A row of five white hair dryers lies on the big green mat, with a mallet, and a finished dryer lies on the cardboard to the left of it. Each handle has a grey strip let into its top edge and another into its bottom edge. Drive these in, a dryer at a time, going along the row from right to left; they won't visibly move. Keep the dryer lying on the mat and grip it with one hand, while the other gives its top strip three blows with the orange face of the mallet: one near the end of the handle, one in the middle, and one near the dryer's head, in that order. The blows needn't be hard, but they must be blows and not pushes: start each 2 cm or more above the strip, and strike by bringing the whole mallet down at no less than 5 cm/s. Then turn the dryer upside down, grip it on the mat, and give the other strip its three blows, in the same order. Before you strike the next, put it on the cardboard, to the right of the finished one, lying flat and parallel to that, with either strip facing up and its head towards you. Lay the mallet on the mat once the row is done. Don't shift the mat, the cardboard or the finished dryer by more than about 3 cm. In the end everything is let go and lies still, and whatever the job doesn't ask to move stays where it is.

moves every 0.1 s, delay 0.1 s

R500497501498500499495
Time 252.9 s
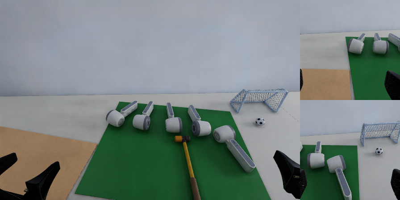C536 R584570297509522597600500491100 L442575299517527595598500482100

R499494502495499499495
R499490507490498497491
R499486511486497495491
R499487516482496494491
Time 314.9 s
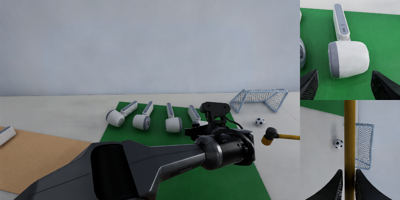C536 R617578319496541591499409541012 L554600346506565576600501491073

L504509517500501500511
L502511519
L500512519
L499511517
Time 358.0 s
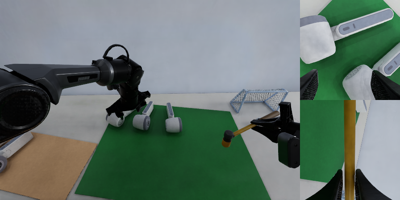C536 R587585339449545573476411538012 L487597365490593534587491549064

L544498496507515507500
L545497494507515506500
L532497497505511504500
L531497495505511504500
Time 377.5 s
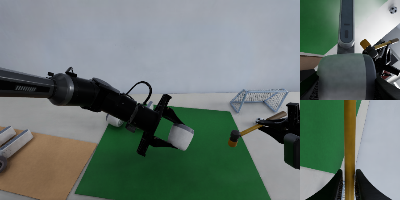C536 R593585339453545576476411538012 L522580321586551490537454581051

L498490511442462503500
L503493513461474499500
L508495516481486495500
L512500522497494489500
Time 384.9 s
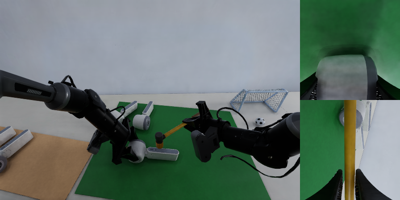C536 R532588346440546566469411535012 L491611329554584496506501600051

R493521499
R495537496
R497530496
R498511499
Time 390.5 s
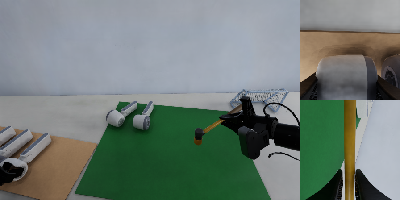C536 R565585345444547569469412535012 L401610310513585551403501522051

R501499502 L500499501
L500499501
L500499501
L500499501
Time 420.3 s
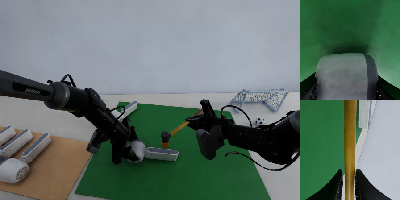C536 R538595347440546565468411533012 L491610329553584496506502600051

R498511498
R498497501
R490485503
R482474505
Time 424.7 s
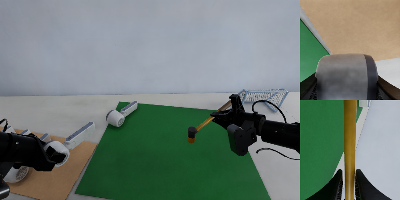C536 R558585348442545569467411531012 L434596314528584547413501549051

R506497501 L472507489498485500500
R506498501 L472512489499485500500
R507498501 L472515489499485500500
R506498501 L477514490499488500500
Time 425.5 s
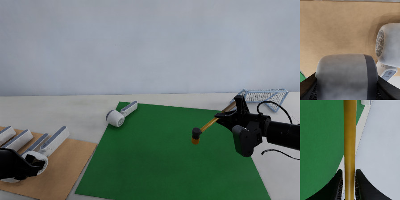C536 R562585347443546568467411532012 L420603310513584553403501523051

R505498502 L499518494
R504498502 L501516493
R504498502 L502515493
R503498502500499501490 L502513493
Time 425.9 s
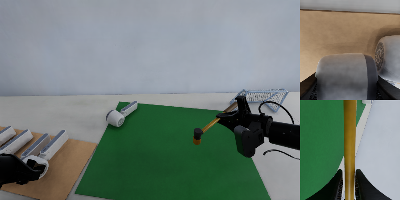C536 R563585347443546569467411532012 L420606309513584553402501522051

R503498501 L502513493
R503499501 L503513492
R503499501 L503511492
R503498502 L503509493
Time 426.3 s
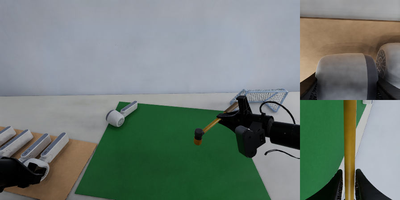C536 R563585347443546568467411532012 L419608308512584554402500521051

R502498502 L502507494
R502498502 L503506494
R501499502 L503506494
L503506495
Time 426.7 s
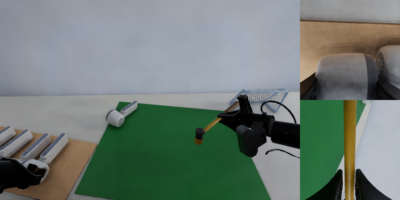C536 R564585347443545568467411532012 L419609308512584554402500521051

L502505495
L501503497
L501502498
hold
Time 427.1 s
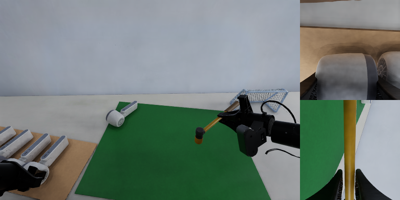C536 R564585347442545568468411532012 L420610307513584552402502521051

hold
hold
hold
L500499501500501500514
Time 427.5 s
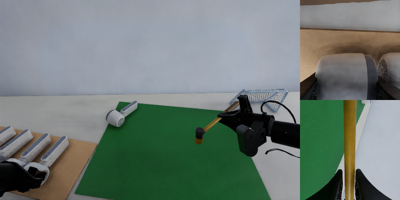C536 R564585347442545568468411532012 L420610307513585552402502521051

L500499501500500500514
L500500501500500500509
L501500501
L500499501
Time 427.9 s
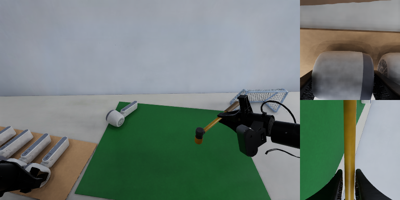C536 R564585347442545568468411532012 L420610307513585552402502521064

hold
L499493499
L499487498501501500500
L498474492
L496464488502502502500
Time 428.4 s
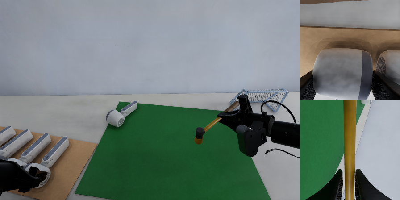C536 R564585347442545568468411532012 L419607306513584553402502522064

L496464488502506505500
L497469490501509508500
L498478499502515511500
L499484506503518512500
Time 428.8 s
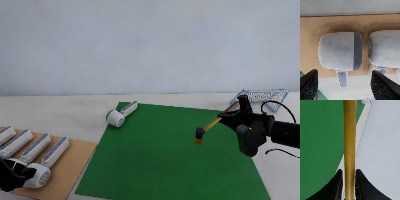C536 R564585347442545568468411532012 L418596304512584553405494530064

L499489511504520513500
L500490513504522514500
L502492514503523514500
L502492515503523514500
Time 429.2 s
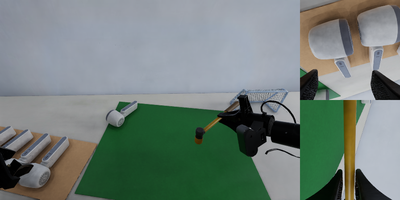C536 R564585347442545568468411532012 L417593308512583555415480549064

L502493515503523514500
L502494516503523515500
L502494517504523515500
L501494517504523515500
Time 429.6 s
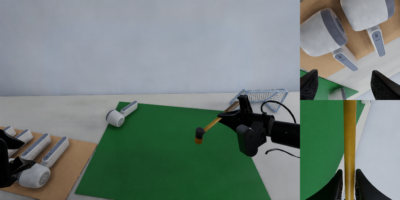C536 R564585347442545568468411532012 L419591313515584553436467570064

L501494518504523515500
L502494518505523515500
L502494518505523515500
L503494518505523515500
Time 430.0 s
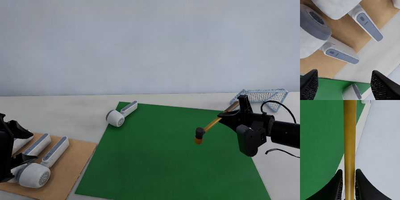C536 R564585347442545568468411532012 L419590318516584552458458580064

L504494520505523515500
L504495520505523515500
L504496520505523515500
L505496519505523515500
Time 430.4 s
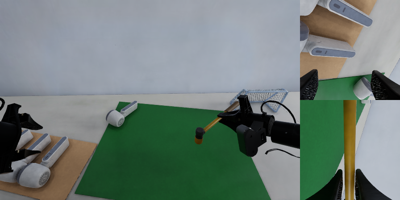C536 R564585347442545568468411532012 L421589324518584551485451586064

L506495519506523515500
L507495520506523515500
L507496520506523515500
L508496520506523515500
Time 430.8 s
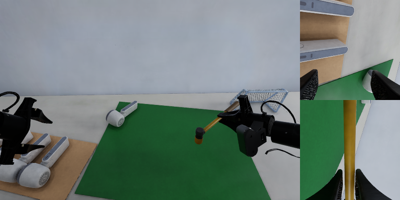C536 R564585347442545568468411532012 L424588330519584551514447584064

L509497520506523515500
L509497520506523514500
L510497520507522514500
L510497520507523514500
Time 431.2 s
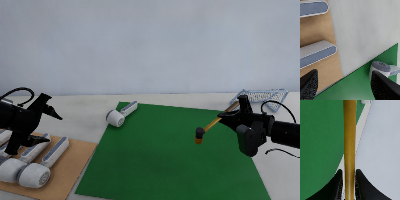C536 R564585347442545568468411532012 L428588336521584550541447574064

L512497521507523514500
L512497521507523514500
L513498520508523514500
L513498520508523514500
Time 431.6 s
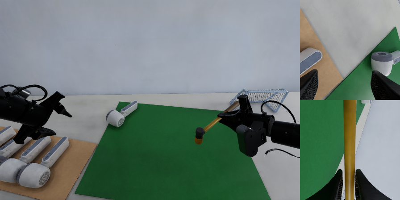C536 R564585347442545568468411532012 L432588342522584549564449558064

L515499520508523514500
L516498520508522514500
L516498519508522514500
L516499519508522514500
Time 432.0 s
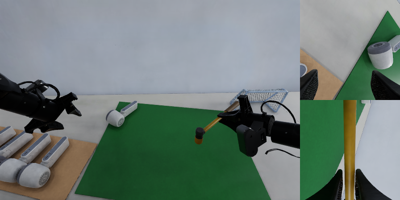C536 R564585347442545568468411532012 L438589347523584549582456536064

L517499519508523513500
L518500519509523513500
L519500518509523513500
L520500518509523513500
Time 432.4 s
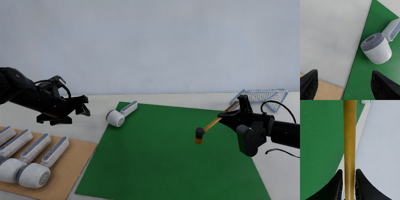C536 R564585347442545568468411532012 L444590352525584548593466511064

L521500518509522513500
L521501518509522513500
L521502517509523513500
L522502517509523513500
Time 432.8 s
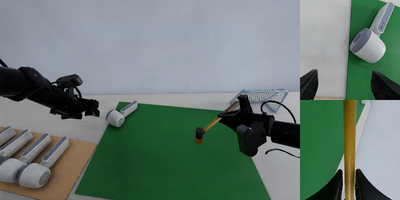C536 R564585347442545568468411532012 L451592357527584547596478485064

L522503516509523512500
L521502514509521511500
L516501511508516508500
L514500510507512507500
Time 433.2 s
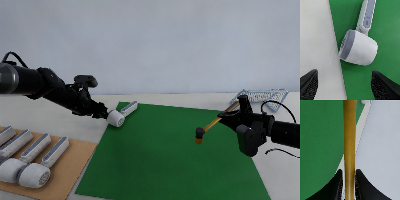C536 R564585347442545568468411532012 L458594360528584546592490462064

L513500509506510506500
L512499509505509505500
L510499508505509504500
L508499507505507504500
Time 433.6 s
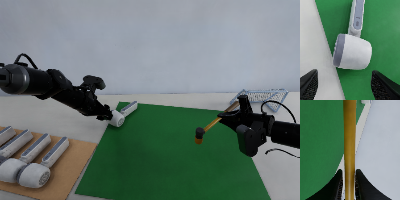C536 R564585347442545568468411532012 L461596361529584546588496452064

L509499506504507504500
L510500506504506503500
L508499506504506503500
L506498505504504502500
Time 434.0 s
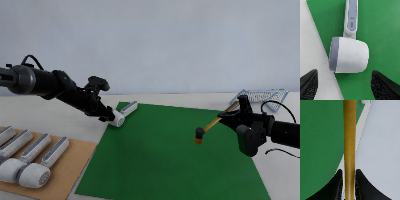C536 R564585347442545568468411532012 L463598362529584545584499446064

L504496505503502501500
L503495505503501501500
L503495504
L502495504
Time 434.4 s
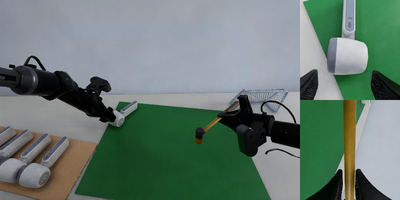C536 R564585347442545568468411532012 L464598362529584545584500445064

L502495504
L502496503
L501497502
L500497501
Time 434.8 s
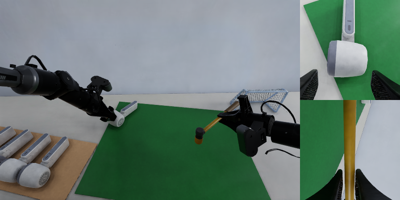C536 R564585347442545568468411532012 L464597363529583547583502445064

L500498501
hold
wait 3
L503505503500500499510
L506510506500500499510
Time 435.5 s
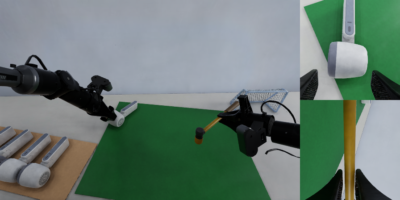C536 R564585347442545568468411532012 L464597363529583547583502445068

L508516509500500499506
L509519510
L509518509
L507515508
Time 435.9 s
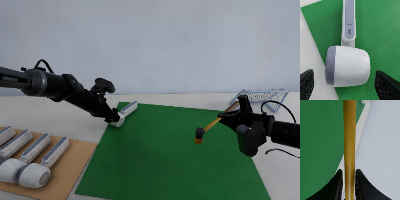C536 R564585347442545568468411532012 L467602366529583547583502444073

L506512506
L504509504
L504509503
L504509504
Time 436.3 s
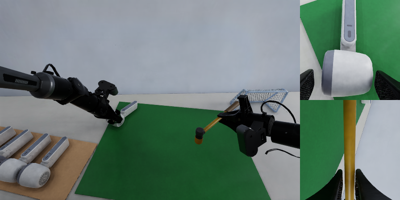C536 R564585347442545568468411532012 L468605368529583547583502444073

L504510504
L504510504
L503508503
L503505502
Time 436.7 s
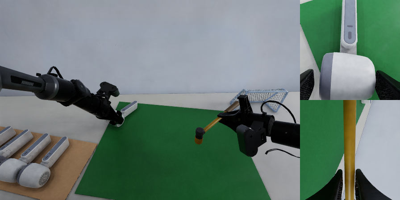C536 R564585347442545568468411532012 L469607369529583547583502444073

L502504500
L501503500
L501503500
L501503499
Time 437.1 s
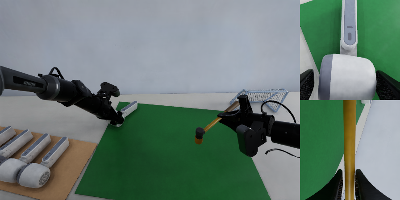C536 R564585347442545568468411532012 L469607369530583547583502444073

L501503499
hold
hold
hold
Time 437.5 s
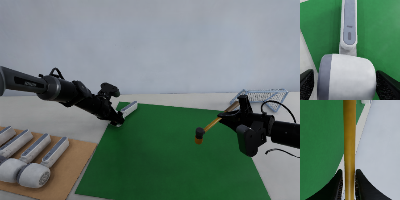C536 R564585347442545568468411532012 L469608369530583547583502445073

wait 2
L500500500500500500495
L500500500500500500495
L500501500500500500491
L500501500500500500491
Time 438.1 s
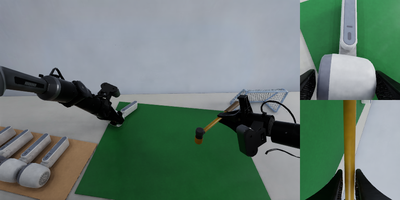C536 R564585347442545568468411532012 L469608369530583547583502445067

L500500500500500500491
L500500499500500500491
L500500499500500500491
L500500499500500500491
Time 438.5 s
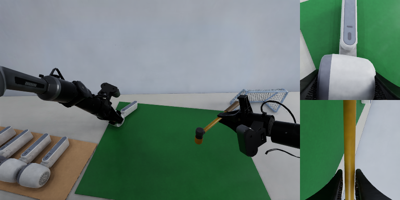C536 R564585347442545568468411532012 L469608370530583547583502445054

L500500499500500500491
L499500499500500501491
L499500500500500501495
L499500500499500500495
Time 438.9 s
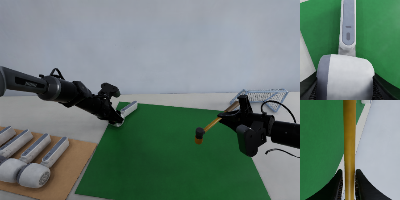C536 R564585347442545568468411532012 L469608369530583547583502444052

L500497498500501500495
L501493498500501500506
L504488491499506501500
L508484484499511501500
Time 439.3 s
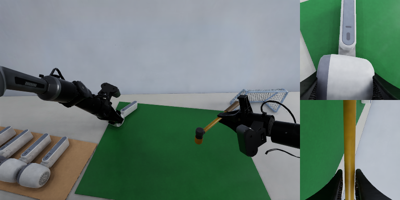C536 R564585347442545568468411532012 L470607369530583547582502443052

L514484476500517501500
L518486471500522501500
L521489468500524500500
L523491467500524500500
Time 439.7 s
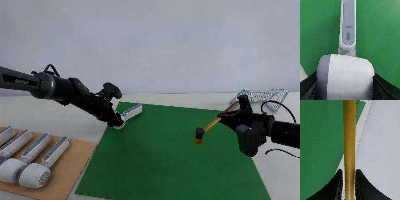C536 R564585347442545568468411532012 L474604360537584539569502428052

L523492467500524500500
L524492467500524499500
L523493466500525499500
L523493465500525499500
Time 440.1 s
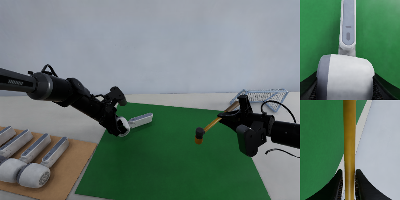C536 R564585347442545568468411532012 L480603350545585528548503413052

L523494464499525499500
L523494464499525499500
L523494464499525499500
L522495463499525499500
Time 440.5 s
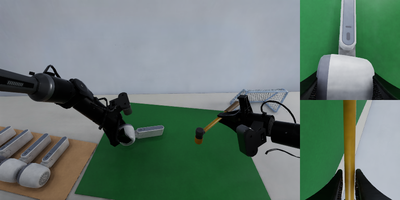C536 R564585347442545568468411532012 L487603339551585515523503403052

R491498502 L520498466499523499500
R481496504501500500490 L517502469500521499500
R471498504 L511505479500515499500
R469499503 L506507486499509499500
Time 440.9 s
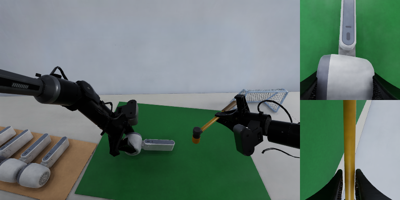C536 R559585349441544568468410531012 L492603330553585504501503400052

R473501501501502500490 L504507492498505499500
R478502500 L504507494498503499500
R482502500 L504505494
R489503499 L504503495
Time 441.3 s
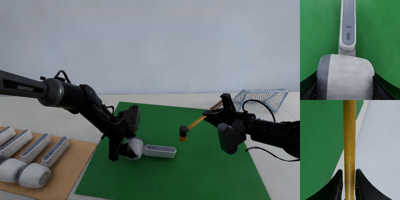C536 R550585350441543569469410529012 L493606329553585501497503400052

R491504498 L503502497
R492505496 L502502499
R492506496497501499490 L502502499
R491507496497500499490 L502502498
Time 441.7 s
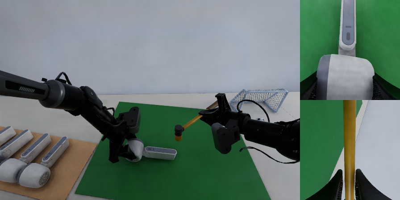C536 R547585350442543569468410530012 L493606328553585501496503400052

R492507496497501499490 L502503498
R492507496 L502504498
R494506496 L502503499
R497506496 L501503499
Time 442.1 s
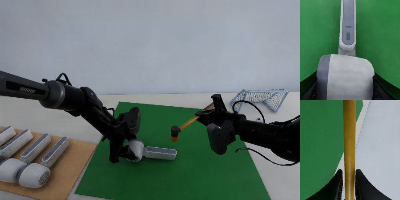C536 R545586349442543569469410530012 L493607328553585501496503400052

R499506497 L501502499
R500505497 L501502499
R500505496 L501502498
R500505496 L501501499
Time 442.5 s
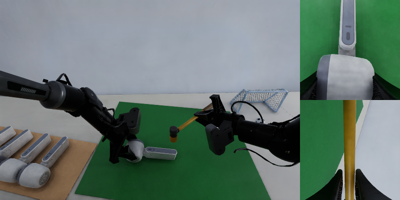C536 R545586349442544569468410531012 L493607328554584501497503400052

R500504497
R500502499
hold
hold
